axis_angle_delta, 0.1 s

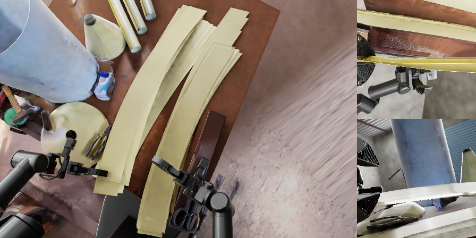R 327 84 187, 0 100 -5, -20 -5 -98, 40. L 152 239 150, 41 -91 -7, 15 0 99, 5. Camera 404 17 1223, 12 8 -99, 56 -83 0

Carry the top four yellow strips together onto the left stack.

right position: -0.1 -0.9 0.6; rotation: -0.77 -0.38 0.51 0.2; gripper: 4.0
left position: -0.4 1.9 -3.8; rotation: 0.84 -0.43 -0.34 4.2; gripper: 0.0
